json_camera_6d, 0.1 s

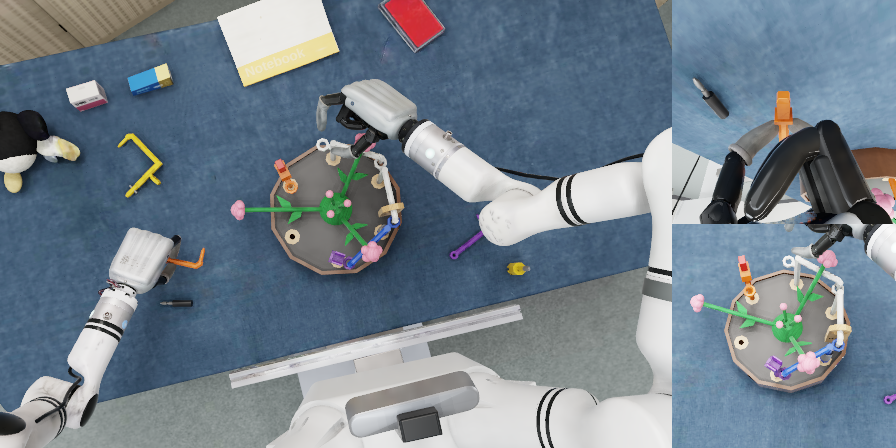R -10 -135 783, -79 46 39, -49 -87 3, 31, tips -22 99 119, -37 126 139, -30 83 79, -44 83 63, -60 81 54. L -310 71 955, 45 18 87, 22 -97 9, 8, tips 14 101 114, 41 112 136, 32 81 77, 43 81 61, 56 86 48. Camera 1008, 0 -10 -99
{"right": {"position": [-0.010, -0.135, 0.783], "rotation": [-0.358, 0.166, -0.919, -0.490, -0.871, 0.033], "gripper": 0.031, "thumb": [-0.022, 0.099, 0.119], "index": [-0.037, 0.126, 0.139], "middle": [-0.030, 0.083, 0.079], "ring": [-0.044, 0.083, 0.063], "little": [-0.060, 0.081, 0.054]}, "left": {"position": [-0.310, 0.071, 0.955], "rotation": [-0.863, -0.153, 0.482, 0.222, -0.971, 0.089], "gripper": 0.008, "thumb": [0.014, 0.101, 0.114], "index": [0.041, 0.112, 0.136], "middle": [0.032, 0.081, 0.077], "ring": [0.043, 0.081, 0.061], "little": [0.056, 0.086, 0.048]}}

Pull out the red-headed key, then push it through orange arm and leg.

{"right": {"position": [-0.036, -0.125, 0.800], "rotation": [-0.393, 0.152, -0.907, -0.477, -0.877, 0.059], "gripper": 0.029, "thumb": [-0.022, 0.099, 0.119], "index": [-0.037, 0.126, 0.139], "middle": [-0.030, 0.083, 0.079], "ring": [-0.044, 0.083, 0.063], "little": [-0.060, 0.081, 0.054]}, "left": {"position": [-0.310, 0.071, 0.955], "rotation": [-0.863, -0.152, 0.482, 0.221, -0.971, 0.088], "gripper": 0.000, "thumb": [0.015, 0.101, 0.114], "index": [0.041, 0.112, 0.136], "middle": [0.032, 0.081, 0.077], "ring": [0.043, 0.081, 0.061], "little": [0.056, 0.086, 0.048]}}
